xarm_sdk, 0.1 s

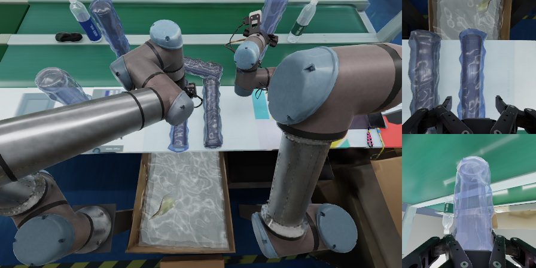R 760 -324 202, 81 -47 -34, 50 87 -1, 62. L 459 57 127, 0 0 -100, 1 100 0, 88. Camera 76 -8 743, 36 -4 -93, -3 -100 3
right.set_servo_cartesian([759.8, -323.5, 201.6, -178.9, 70.0, 151.1])
right.set_gripper_position(603)
left.set_servo_cartesian([459.5, 57.4, 127.4, 179.8, 0.3, 179.7])
left.set_gripper_position(850)

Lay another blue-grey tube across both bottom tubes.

right.set_servo_cartesian([759.8, -323.5, 226.9, -179.2, 70.1, 150.8])
right.set_gripper_position(211)
left.set_gripper_position(849)
